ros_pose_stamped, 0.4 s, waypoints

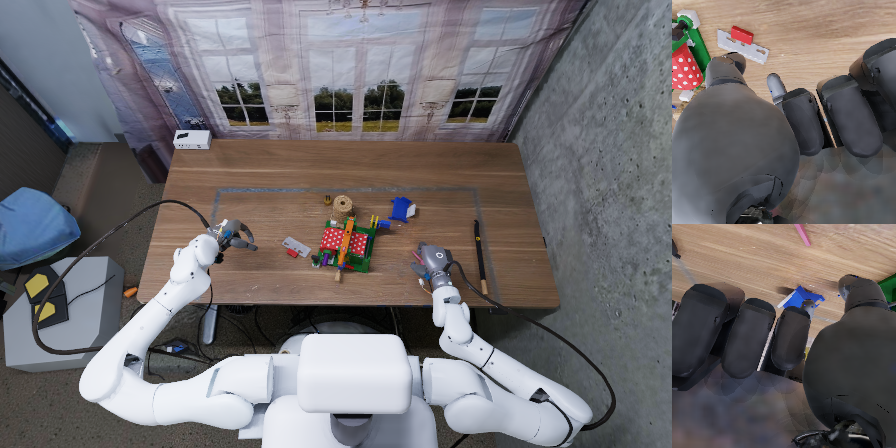R 433 -243 127, 31 9 -94, -86 44 -24, 29, tips -66 -141 233, -62 -177 233, -26 -135 139, -12 -143 129, 5 -151 122. L 449 291 181, -17 -41 -90, 82 45 -36, 27, tips -68 150 218, -68 185 218, -32 147 125, -13 153 117, 9 153 118. Camera -107 31 1335, 48 0 -88, 1 -100 1
right_pose: {position: {x: 0.4329, y: -0.2429, z: 0.1271}, orientation: {x: -0.526, y: 0.834, z: -0.046, w: 0.160}}
right_gripper: {position: 0.0288}
right_thumb: {thumb_x: -0.0660, thumb_y: -0.1409, thumb_z: 0.2333}
right_index: {index_x: -0.0617, index_y: -0.1767, index_z: 0.2328}
right_middle: {middle_x: -0.0260, middle_y: -0.1349, middle_z: 0.1388}
right_ring: {ring_x: -0.0117, ring_y: -0.1435, ring_z: 0.1288}
right_little: {little_x: 0.0054, little_y: -0.1509, little_z: 0.1224}
left_pose: {position: {x: 0.4489, y: 0.2913, z: 0.1812}, orientation: {x: 0.475, y: 0.851, z: -0.225, w: 0.024}}
left_gripper: {position: 0.0266}
left_thumb: {thumb_x: -0.0685, thumb_y: 0.1500, thumb_z: 0.2180}
left_index: {index_x: -0.0676, index_y: 0.1847, index_z: 0.2178}
left_middle: {middle_x: -0.0316, middle_y: 0.1468, middle_z: 0.1249}
left_ring: {ring_x: -0.0130, ring_y: 0.1533, ring_z: 0.1169}
left_little: {little_x: 0.0087, little_y: 0.1527, little_z: 0.1184}

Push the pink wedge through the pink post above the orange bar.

right_pose: {position: {x: 0.4495, y: -0.3008, z: 0.0647}, orientation: {x: -0.308, y: 0.930, z: 0.059, w: 0.194}}
right_gripper: {position: 0.0309}
right_index: {index_x: -0.0616, index_y: -0.1766, index_z: 0.2327}
right_ring: {ring_x: -0.0118, ring_y: -0.1436, ring_z: 0.1287}
left_pose: {position: {x: 0.4488, y: 0.2910, z: 0.1813}, orientation: {x: 0.475, y: 0.850, z: -0.224, w: 0.024}}
left_gripper: {position: 0.0283}
left_thumb: {thumb_x: -0.0684, thumb_y: 0.1503, thumb_z: 0.2180}
left_index: {index_x: -0.0674, index_y: 0.1843, index_z: 0.2177}
left_middle: {middle_x: -0.0316, middle_y: 0.1469, middle_z: 0.1248}
